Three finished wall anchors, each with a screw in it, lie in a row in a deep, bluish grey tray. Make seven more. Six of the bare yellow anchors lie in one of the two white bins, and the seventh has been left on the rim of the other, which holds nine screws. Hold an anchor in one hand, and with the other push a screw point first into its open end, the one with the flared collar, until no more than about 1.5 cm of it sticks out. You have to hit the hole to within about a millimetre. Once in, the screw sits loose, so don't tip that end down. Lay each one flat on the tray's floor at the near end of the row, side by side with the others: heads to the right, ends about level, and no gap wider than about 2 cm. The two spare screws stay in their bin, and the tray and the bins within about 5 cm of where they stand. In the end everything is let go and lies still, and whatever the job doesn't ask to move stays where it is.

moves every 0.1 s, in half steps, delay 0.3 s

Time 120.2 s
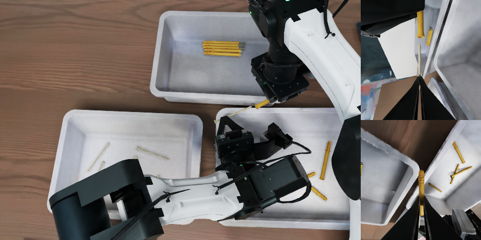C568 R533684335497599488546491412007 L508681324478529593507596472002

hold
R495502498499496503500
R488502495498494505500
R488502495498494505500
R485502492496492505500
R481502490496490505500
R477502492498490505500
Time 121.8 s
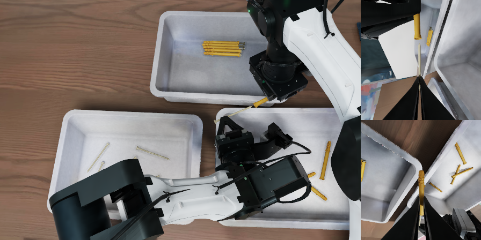C568 R532684335496599489549493413007 L508681324478529593507596472002

R496506493
R498506492
R499506494
R499506494
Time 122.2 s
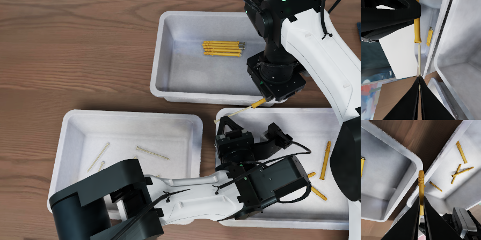C568 R531684335496599489550493414007 L508681324478529593507596472002

R497504495
R496500497
R496500497
hold
hold
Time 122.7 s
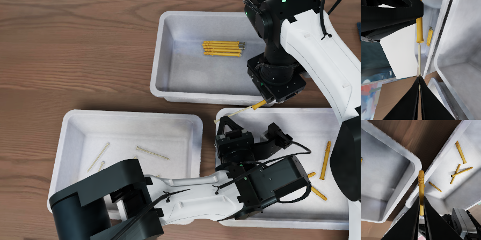C568 R531684334496599488550492414007 L508681324478529593507596472002

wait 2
R501500502
R506500503500504500500
R506500503499502503500
R504498503498500505500
R504498503498500508500
R505498504497498511500
R499498503498498510500
R496498502499496507500
hold
R505500504
R508500507
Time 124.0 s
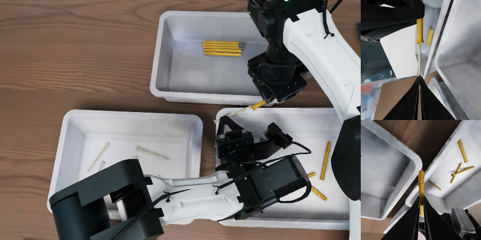C568 R530684334491599486552493415007 L508681324478528593507596473002

R511500508
R513500507
R511500508
R513500507
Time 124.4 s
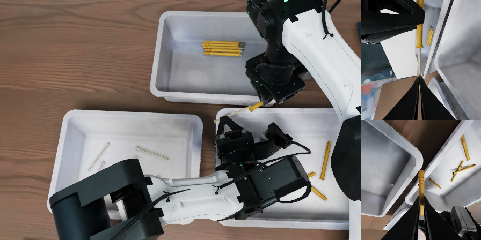C568 R529684333490598486554493416007 L508681324478529593507596472002

R511500508
R507500505
R506500506
R505500504
R505500504
R505500504
R504500503
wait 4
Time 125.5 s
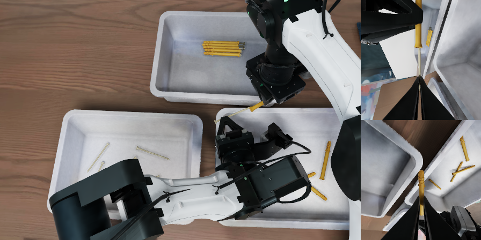C568 R530684333491599486554493416007 L508681324478529593507596472002

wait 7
R505500504
R509500509
R513500511
R511502508499502498500
R507506505498506496500
R505508504499514494500
R504510503500522491500
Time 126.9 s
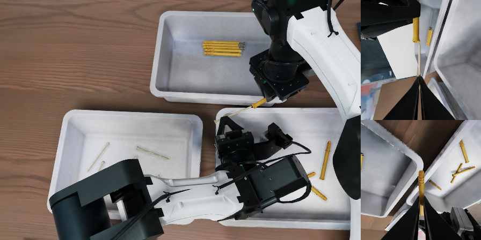C568 R532683335490599488552495415007 L508681324478529593507596472002

R504510500500522491500
R502510499501518493500
R502510495497512495500
R502510490495506496500
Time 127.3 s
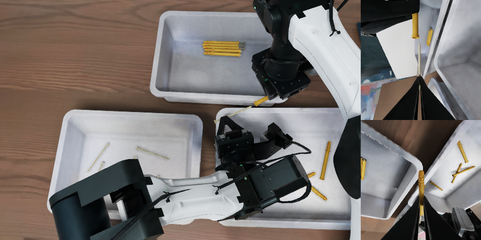C568 R533683336492599490546494411007 L508681324478529593507596472002

R501508488495504496500
R498508488
R498508488
R501508488
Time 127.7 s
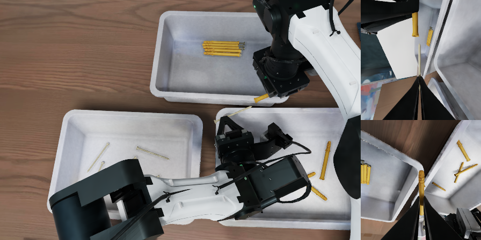C568 R533683337493599491541495409007 L508681324478529593507596472002

R500506491
R499504494
hold
hold
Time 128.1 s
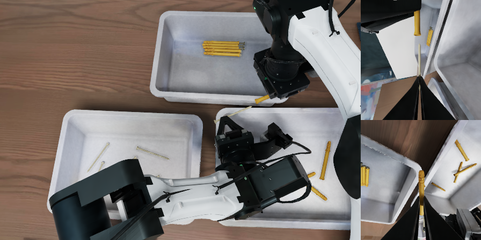C568 R533684337494599490540493408007 L508681324478529593507596472002

hold
hold
hold
hold
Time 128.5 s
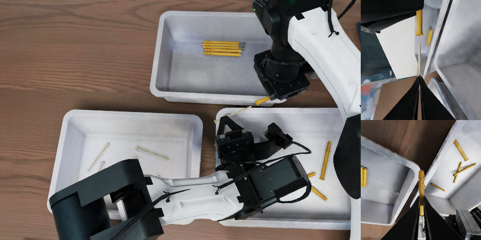C568 R533685336494599489540492409007 L508681324478529593507596472002

hold
R496498500499496503500
R493498499500492504500
R488498499501488506500
R486498499500486509500
R484498495499488507500
R483498493499490507500
R480498492498492505500
R480496492498494505500
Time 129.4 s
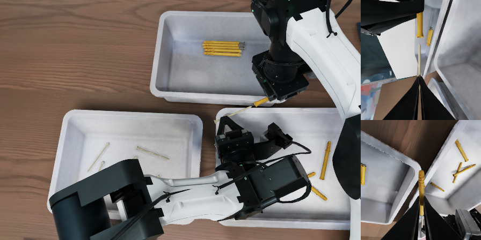C568 R533685336494599489544493410007 L508681324478529593507596472002

R485496497498496505500
R489496501501496506500
R489496501501496506500
R491496500501496506500
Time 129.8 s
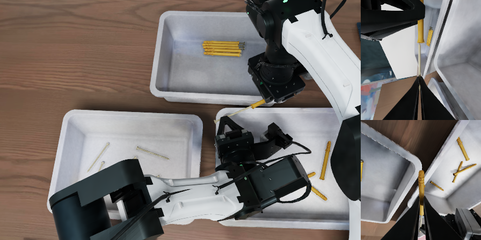C568 R531685335494599488546492411007 L508681324478529593507596472002

R490496498498498505500
R493496499
R492496502
R492496502
R492496502
R492496502
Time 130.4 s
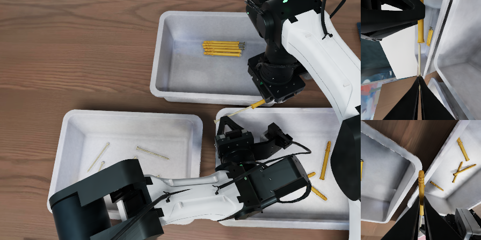C568 R531685335494599488547493412007 L508681324478529593507596472002

R492496502
R494498501
R494498501
R496500500
R496500500
R496502497 L502504499
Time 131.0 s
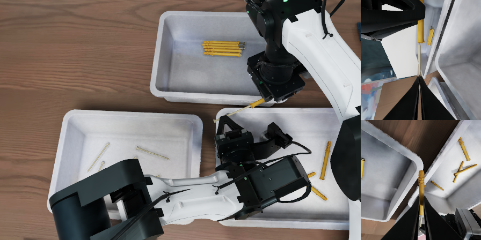C568 R530684335493599489547494412007 L508681324477527593507596473002

R496504497 L502504499
R498504496 L502504499
R498502496
R498504496
R499502498
R498502496
R499502498
R497502499
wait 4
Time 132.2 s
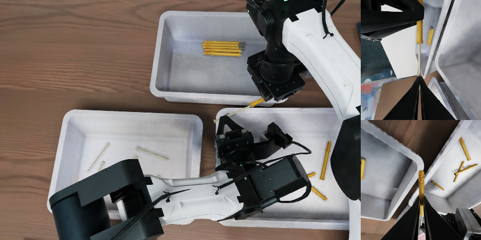C568 R530684335492599489547494412007 L508681324478528593507596473002

R494500497501498502500
R489500497
R489500497
R490500494
R491500496
R490500494
R490500494
R490500494
R492500493
R492500493
R497500495
R504500498500500500500
R506500499
R506500499
R505500497499498503500
R505500497
R505500497499496503500
R501498497499494503500
R497498495499492503500
R496498497499494503500
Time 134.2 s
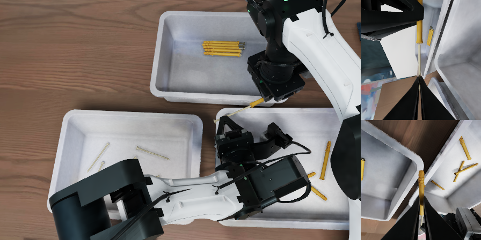C568 R530684335492599489546494412007 L508681324478528593507596473002

hold
hold
hold
hold
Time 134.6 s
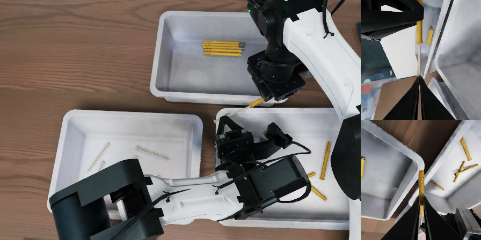C568 R530684336491599489548494412007 L508681324478528593507596473002

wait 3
R502500499
R505500502501500502500
R504500500501498502500
R504500500501494502500
R505498497501492502500
R505498497501490502500
R503498496499490503500
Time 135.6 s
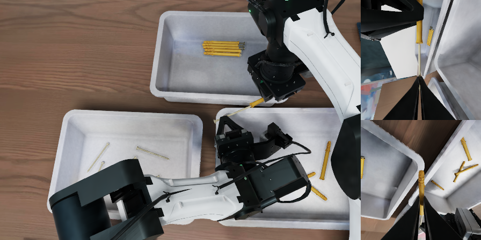C568 R530685335491599488548494413007 L508681324478528593507596472002

R497498495499490503500
R498498496501494502500
hold
R516500505503498494500
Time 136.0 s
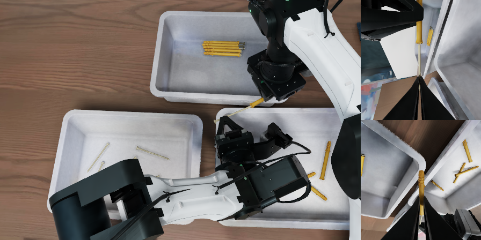C568 R529685335489599488552495415007 L508681324478529593507596472002

R518500504502498492500
R518500504502498492500
R517500507505498493500
R515500508505500493500
R516500505502500492500
R515498503503500494500
R512498505
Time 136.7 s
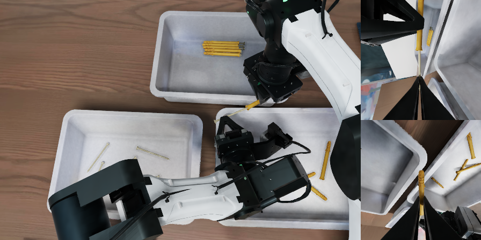C568 R528685334487598486553495416007 L508681324478529593508596472002

R512498505
R511496503
R509496504 L498498501
R508498502 L498498501
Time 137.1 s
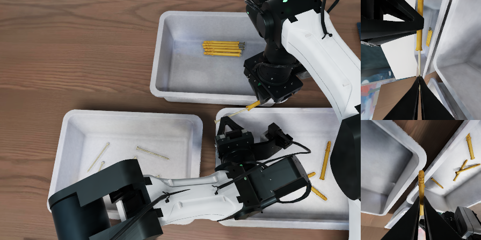C568 R528685334487598486554495416007 L508681324479530593508595471002

R505498502 L496496502
R504496500 L496496502
R500496500 L498496501
R497496499 L496496502
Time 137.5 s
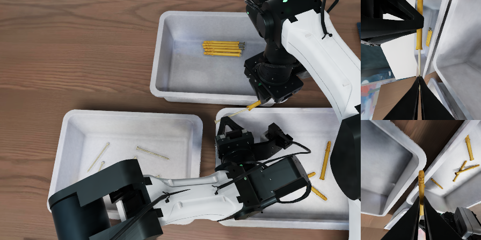C568 R529685334490599487554495416007 L508681324479530593508595471002

R495496498 L498496501
R495496498 L498498501
R496498497
R496498497
R496500497
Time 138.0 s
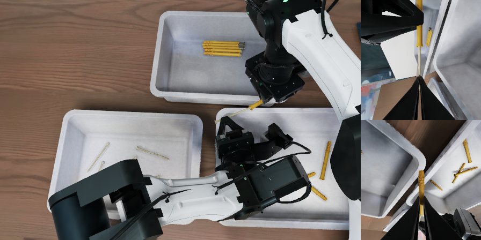C568 R529685335490599488554495416007 L508681324479529593507596472002

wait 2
R496500497499508498500
R494498494499516498500
R496498493500524496500
R497498490500528496500
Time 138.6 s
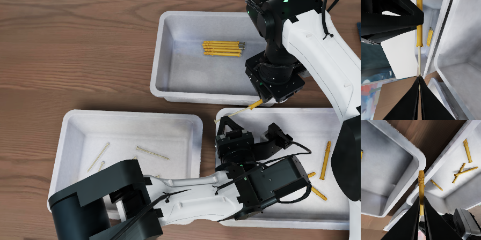C568 R529684335490599488554495416007 L508681324478529593507596472002

R485498488500520496500
R475498486501512497500
R457500480499506498500
R448500475
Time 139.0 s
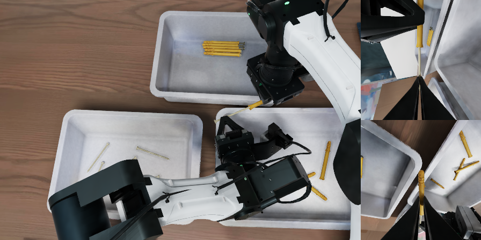C568 R529684333490599489544495410007 L508681324478528593507596472002

R446500474
R449500477
R467500486
R482502491
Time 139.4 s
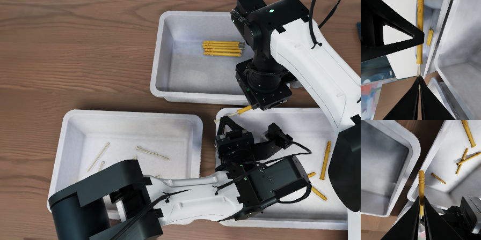C568 R521684330490599489543494410007 L508681324478529593507596472002

R492502498
R492502498
R494502497 L500500500500500500533
R494502497 L500500500500500500533
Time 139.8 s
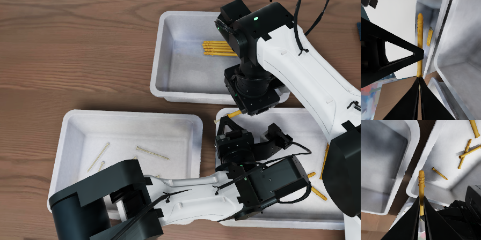C568 R518684329491599490542494409007 L508681324478529593507596472002

R494502497 L500500500500500500520
hold
hold
hold
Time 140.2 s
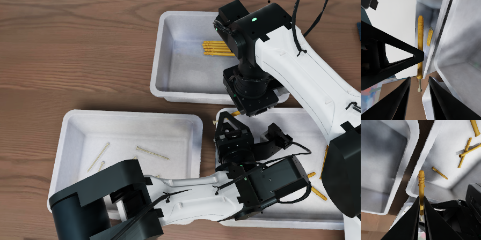C568 R517684328491599490542494409007 L508681324478529593507596472034

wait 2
R515500503
R526498507
R529496507
R524494507
R523492508
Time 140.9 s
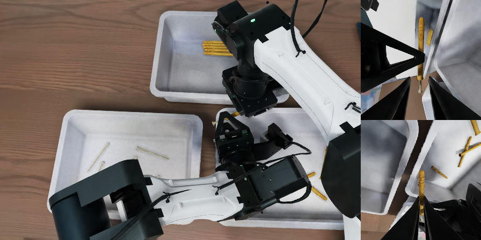C568 R518684328491599489541493409007 L508681324478529593507596472034

R522492507
R524492507
R526492507
R525492505
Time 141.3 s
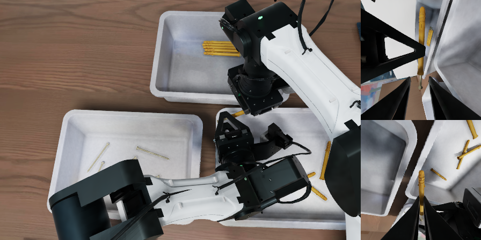C568 R520684329491599489541494409007 L508681324478529593507596472034

R522494504
R517494502
R513496502
R510496502
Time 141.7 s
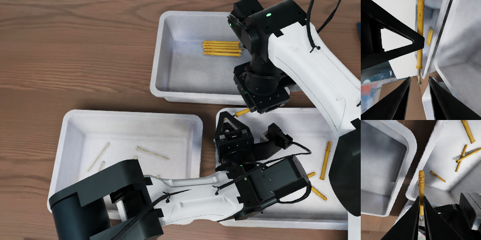C568 R523683329490599489541494409007 L508681324478529593507596472034

R510494502
R508494502
R508494502
R508496502
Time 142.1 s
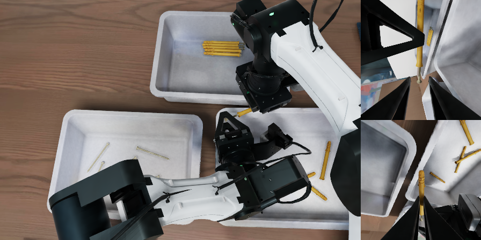C568 R524684329490599489541494409007 L508681324478529593507596472034

R505496502
hold
hold
hold
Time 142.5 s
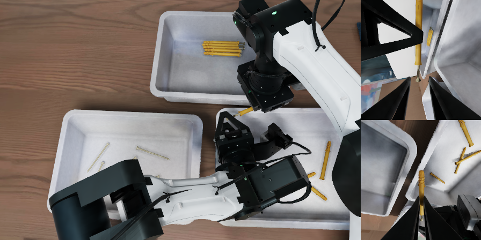C568 R525683330490599490542495409007 L508681324478529593507596472034

hold
L500500500500500500466
L500500500500500500466
L500500500500500500489
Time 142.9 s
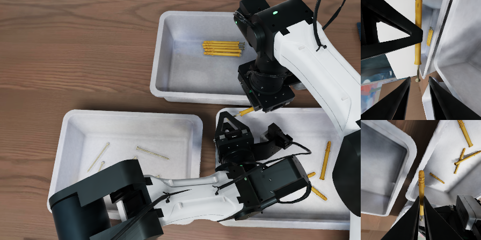C568 R525683330490599489542495409007 L508681324478529593507596472034

L500500500500500500495
L500500500500500500495
L500500500500500500495
hold
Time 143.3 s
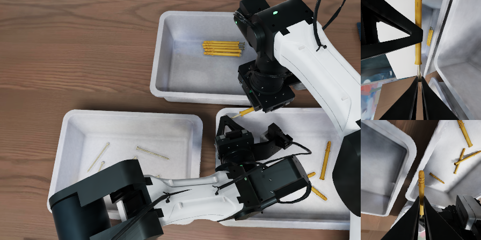C568 R525683330490599489542494409007 L508681324478528593507596472007

hold
R486502494
R473504487
R460502480
R451502476
R450500474
R463500481
R473500487
R474500489
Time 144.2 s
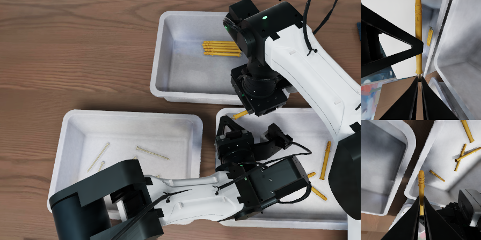C568 R520683327492599490542494410007 L508681324478529593507596472007

R474500489
R475500491
R475500491
R474500489
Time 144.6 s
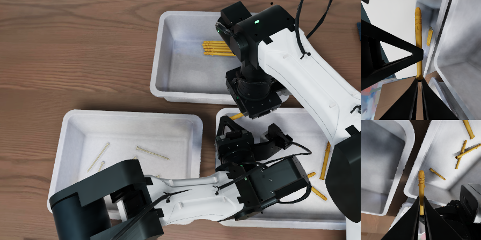C568 R519683327493599491541494409007 L508681324478529593507596472007

R482500491
R488502495
R494502497
R499502498
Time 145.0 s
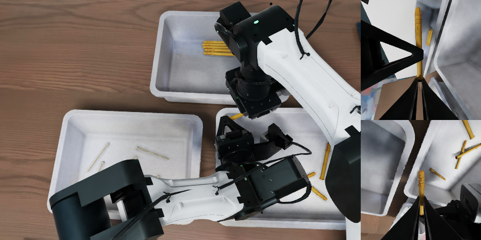C568 R519683327494599491541494409007 L508681324478529593506596472007

R504502500
R507502501498498505500
R502502499498498505500 L500500500501500497520
R504502498 L500500500500500500520
R504504498 L500500500500500500514
R505504497
R506504499
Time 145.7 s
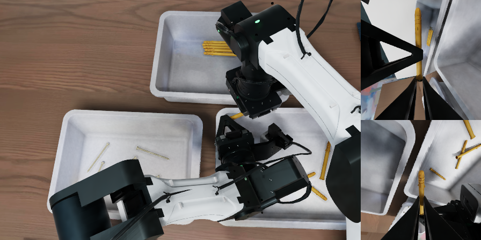C568 R519683327492599490541494409007 L508681324478528593507596472025

R506504499
R504504500
hold
hold
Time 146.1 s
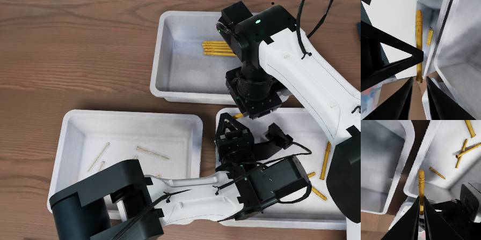C568 R519683327491599490541494409007 L508681324478528593507596472025

hold
hold
R508500502 L482500491
R514500506 L464500483
